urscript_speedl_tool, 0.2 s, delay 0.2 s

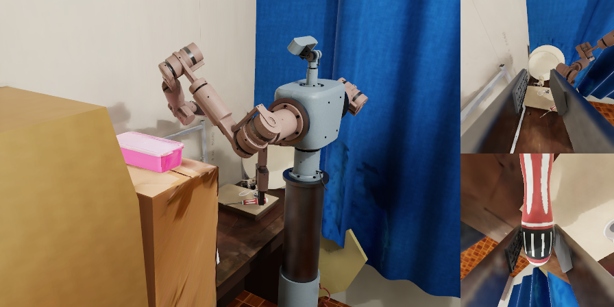R 159 982 1973, -1 100 -1, -8 1 100, 38. L -82 494 1887, 41 34 85, 90 1 -44, 30. Camera 1089, 0 34 94, 100 0 0

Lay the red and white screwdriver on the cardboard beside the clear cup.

speedl(in_tool([0.052, 0.101, -0.001, -0.01, -0.01, 0.72]), a=5) # right
rq_move(174) # right
speedl(in_tool([0.000, 0.000, 0.000, 0.00, 0.00, 0.00]), a=5) # left
rq_move(164) # left
